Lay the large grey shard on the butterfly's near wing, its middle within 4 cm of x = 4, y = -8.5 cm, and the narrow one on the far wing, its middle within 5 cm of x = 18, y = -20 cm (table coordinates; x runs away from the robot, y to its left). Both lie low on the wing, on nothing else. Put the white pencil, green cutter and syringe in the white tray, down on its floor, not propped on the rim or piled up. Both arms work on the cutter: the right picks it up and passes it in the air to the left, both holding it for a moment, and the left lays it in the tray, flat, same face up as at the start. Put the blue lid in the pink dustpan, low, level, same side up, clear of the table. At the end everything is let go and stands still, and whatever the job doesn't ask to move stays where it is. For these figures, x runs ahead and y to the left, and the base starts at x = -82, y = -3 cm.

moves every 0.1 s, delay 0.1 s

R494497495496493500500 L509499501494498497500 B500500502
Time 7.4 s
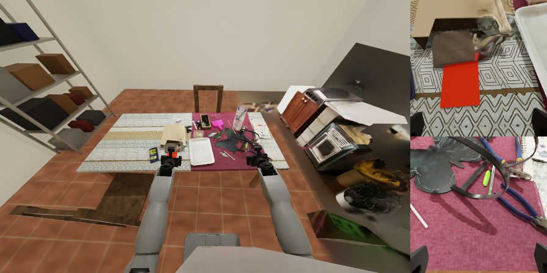C549 R588681362509562578599484502089e581652210 L440684362491562578599515500090e451652211 E500549

R485495490492486501500 L518500501488496495500
R486492489491483500500 L526496505487495494500
R490491489491483498500 L528493507488495493500
R489492489491483498500 L525500501486494494500
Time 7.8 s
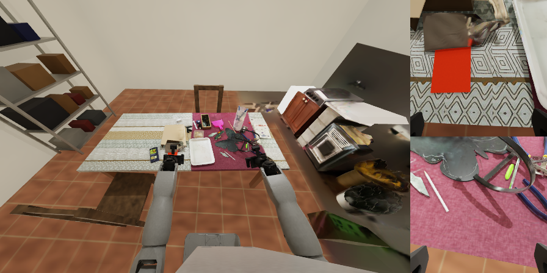C549 R583680358496569573597486519089e589651210 L444685362490572569599510504090e456653216 E500549

R492490495495490500500 L517497502491497496500
R495489496495491500500 L512499498486497497500e400477531
R488491492492487500500 L505501497481493498500e406474543
R482491488490482500500 L515501497478493496500e419471553
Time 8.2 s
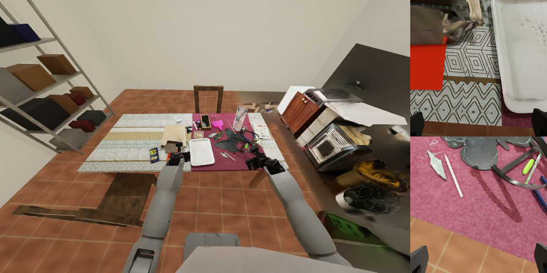C549 R581681355486576564593488535089e602648212 L456684365495577564600501507090e449652222 E500549

R493488491491483499500 L516501496480495496500e433473547
R496488492492484498500 L510503494483496498500e444475538
R495489490492484498500 L501503493487498500500e452478528
R491492486491484499500 L490501495492498502500e460481519
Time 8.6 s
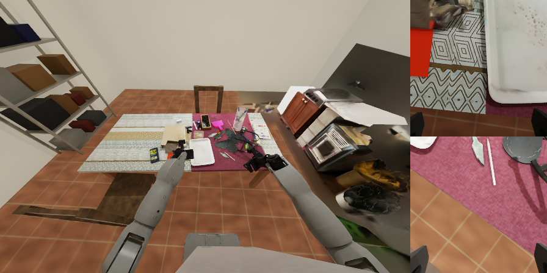C549 R573679348470584544579496561089e621638219 L463685365497586551599496511090e433647233 E500549

R492493479493491498500 L486498500497499503500e472485511
R497493474497498496500 L487498501500499503500
R496495464497500495500e564437516 L493500499
R498497467496500496500e549448512 L498502496e484491503
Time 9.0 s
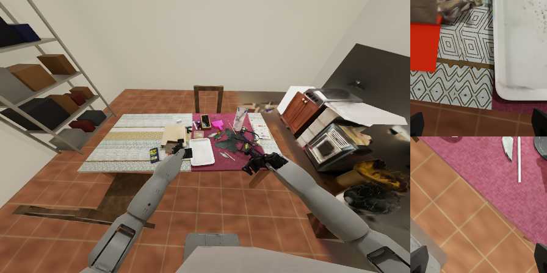C549 R568678342465587535572501570089e635628225 L459683366495588548599499513090e424642238 E500549

R499500461496500495500e540455506 L499503496e480488505
R500499460497501495500e532462501 L495501498
R499498462497500496500 L489495503
R498498478 L499498500e484488507
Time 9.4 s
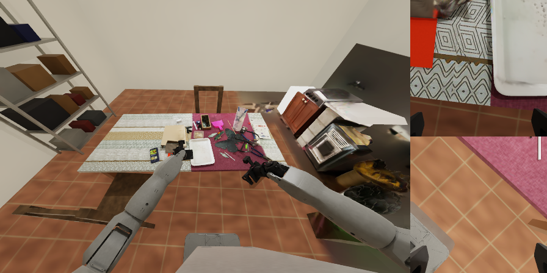C549 R566679328470590531572500569089e650614227 L461685364495588547599499512090e420641239 E500549

R495500478498499498500e509487500 L504502497e480486508
R492503469497500498500e510484500
R492502462496499498500 L494496502
R497498481 L500498500
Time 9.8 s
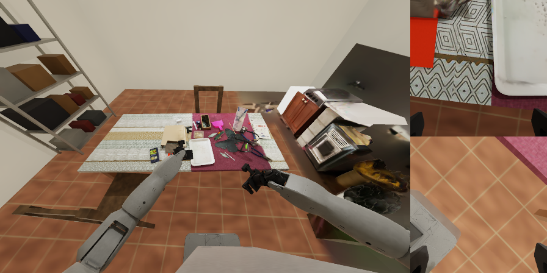C549 R563680314473593527572501570089e654608225 L460685364495588547599499513090e415638241 E500549

R496501479498500498500 L503500498e483486508
R493504468497500498500e507488499 L503501498e480484510
R492503462496499498500 L496496501
R495498479 L494494504
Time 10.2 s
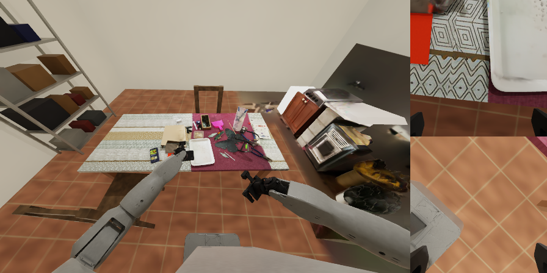C549 R562682302477594524572500569089e657605223 L461686363496589546599499512090e412635243 E500549

R496500480499500498500 L502500499
R493503469497500498500e505491501 L505503496e486487507
R492505462496499498500e505490501 L503501497e484485509
R493500475497499499500 L494495503
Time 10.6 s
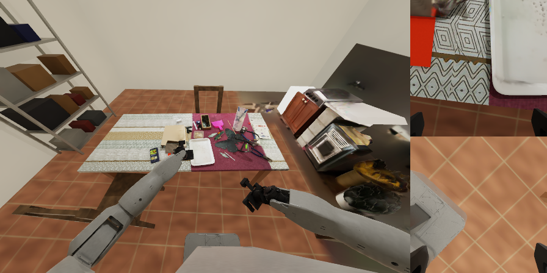C549 R560683294480595523572499569089e658603222 L461686364496588546599498513090e410634244 E500549

R497496491 L493493505
R496499486499500499500e502493505 L502499499
R496503480497500499500e503492507 L505503495e489489506
R495499486 L503503496e488487507
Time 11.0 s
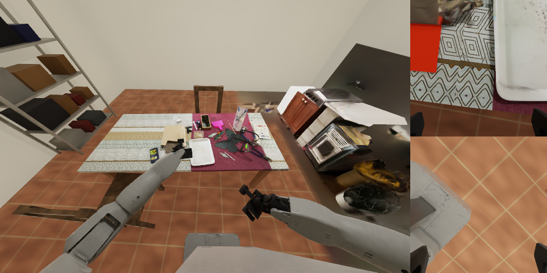C549 R559683285482596520572499569089e659602221 L459683366494588548599499513090e408632246 E500549

R498495500 L497497501
R498499495500500499500 L495492506
R498500492e502492511 L501498501
R496501490e502491513 L503502497e491490506
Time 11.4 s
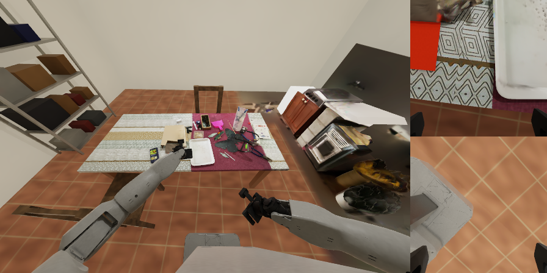C549 R558684280483597519572499569089e660600222 L459684365495588547599499513090e405629247 E500549

R496498495e502491513 L502502497e490489506
R500494504502500499500 L498497500
R500496503 L496494504
R497499499
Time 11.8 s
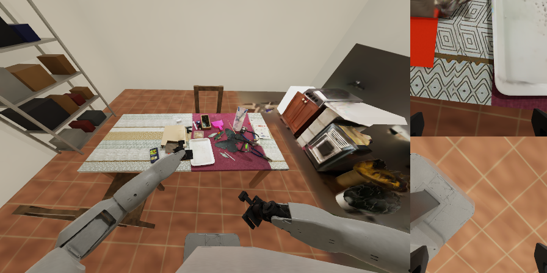C549 R557684277484597518572499570089e661598225 L460685364495588547599499513090e403628248 E500549

R498500499e500496506 L502501498
R498500499e500496506 L502501497
R498498503
R499497506
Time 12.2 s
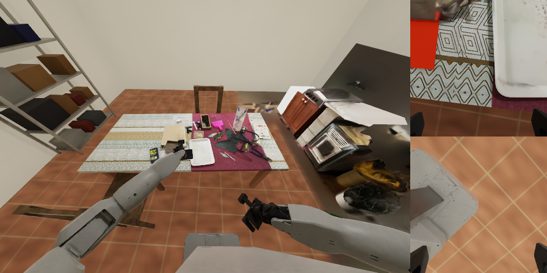C549 R556685275483597516571501570089e661598226 L460685364495588547599499513090e403627249 E500549

hold
R499499498
hold
hold
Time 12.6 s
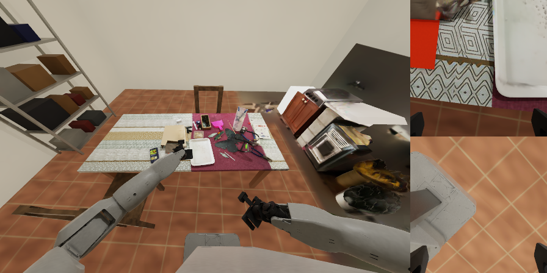C549 R556684276483597517571500570089e661598226 L460685364495588547599499513090e403627249 E500549

hold
hold
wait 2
E500596
E500596
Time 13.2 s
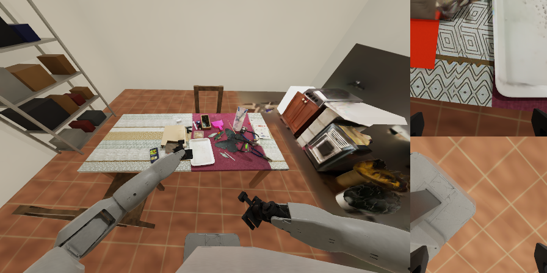C549 R556684276483597517571500570089e661598227 L460685364495588547599499513090e403627249 E500549

E500552
E500508
hold
L500498501
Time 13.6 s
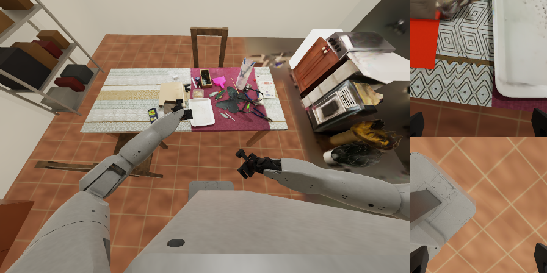C568 R555679275483597517572500570089e660593224 L460680363495588547599499512090e402622248 E500568

B505500500
B510500500
B515500499
B518500499
B519500499
B519500499
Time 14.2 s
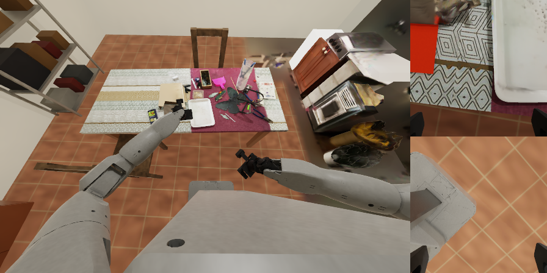C568 R556682277483597517572500570089e660595226 L460683365495588547599499512090e402625250 E500568

B519500500
B519500500
B519501500
B519501499
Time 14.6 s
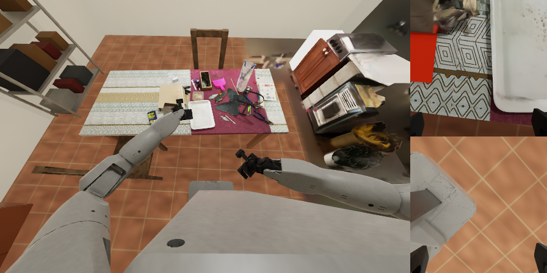C568 R558681276483597517571500570089e662595227 L461682364495588547599499513090e404624249 E500568

B519501499
B520501499
B520501499
B520501499
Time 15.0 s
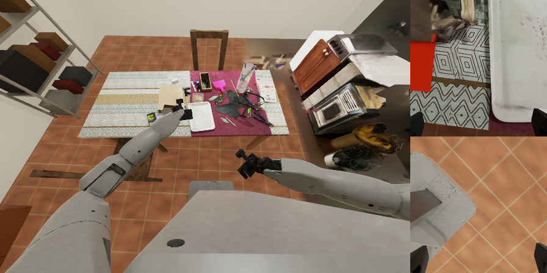C568 R558679275483597517571500570089e662593225 L461680363495588547599499513090e404622248 E500568

B520501499
B519501499
B519501499
B519501499
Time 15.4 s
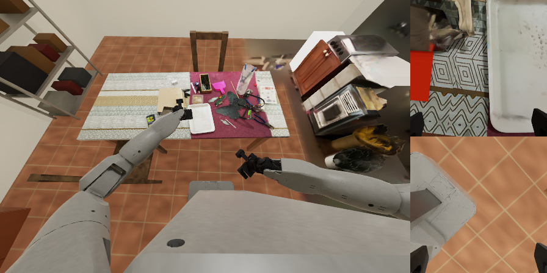C568 R556678276483597517571500570089e661592226 L460679364495588547599499513090e403621249 E500568

B519501499
B519501500
B519501499
B519501499
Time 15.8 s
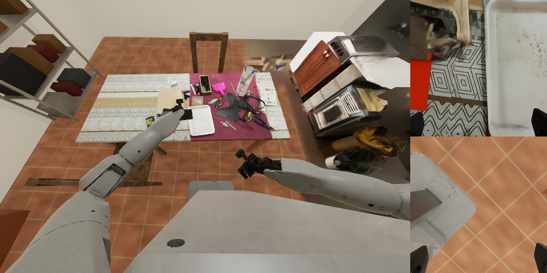C567 R557682279483597517571500570089e661596229 L460683367495588547599499513090e403625251 E500568

B520501499
B520501499
B520501499
B520501500
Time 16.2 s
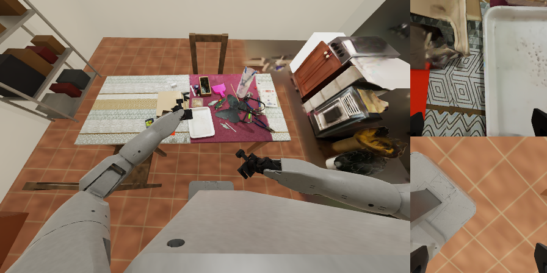C568 R558681275483597517571500570089e663594226 L462682363495588547599499513090e405624247 E500568

B519501499
B519501499
B519501499
B519501499
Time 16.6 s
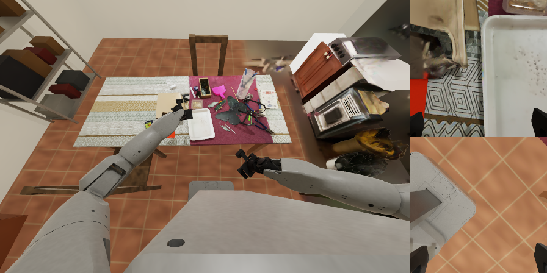C567 R560680275483597517571500570089e664594226 L463681363495588547599499513090e406623248 E500568

B519502499
B519502499
B519502499
B519501499
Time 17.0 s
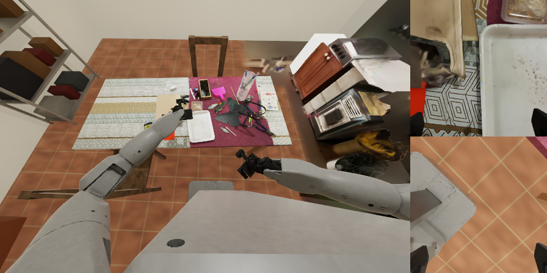C568 R557679280483597517571500570089e662593231 L461680368495588547599499513090e404622252 E500568

B520501499
B520501499
B520501499
B520501499
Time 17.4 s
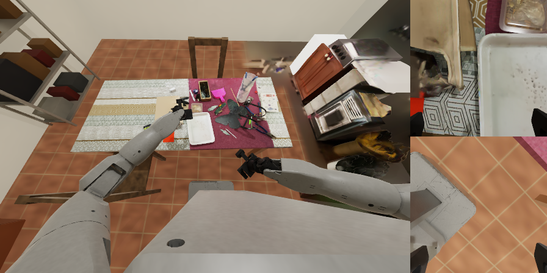C568 R554675277483597517571500570089e659588227 L458676365495588547599499513090e401618250 E500568

B519501500
B519501500
B519501499
B519501499
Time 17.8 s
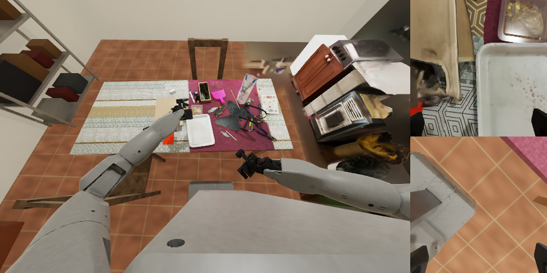C568 R559681274483597517571500570089e663594225 L463681363495588547599499513090e405623247 E500568

B519501499
B519501499
B519501499
B519501499
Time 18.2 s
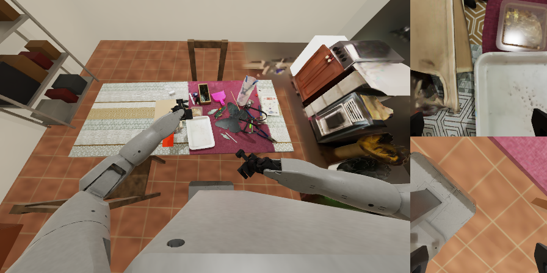C568 R557679276483597517571500570089e661592226 L460680364495588547599499513090e403622249 E500568

B519501499
B520501499
B520501499
B520501499
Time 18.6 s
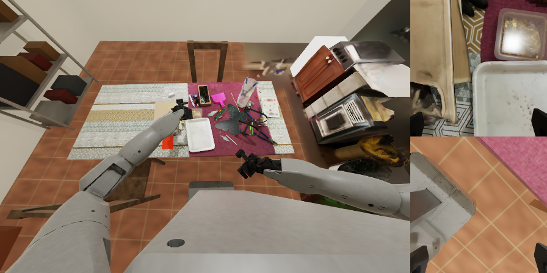C568 R557683272483597517571500571089e662596223 L460684360494588547599499514090e404626244 E500568

B520501499
B519501499
B519501500
B519501500
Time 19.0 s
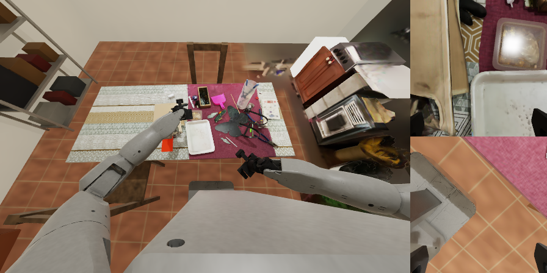C568 R558681279483597517571500571089e662594230 L460682366494588547599499514090e404624250 E500568

B519501499
B519501499
B519501499
B519501499
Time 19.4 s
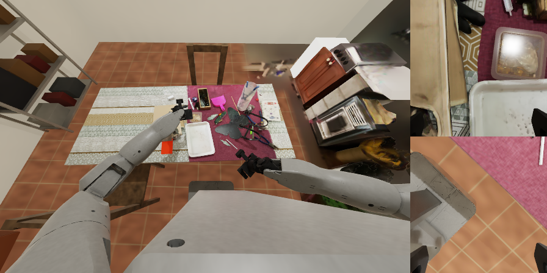C568 R560679278483597517571500570089e665593229 L464680366495588547599499513090e407622250 E500568

B520501499
B520501499
B520501499
B519501499
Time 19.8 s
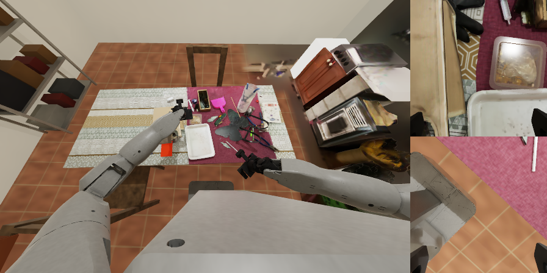C568 R557675278483597517572500570089e661589228 L461676367495588547599499512090e404618252 E500568

B519501499
B519501499
B519501499
B520501499
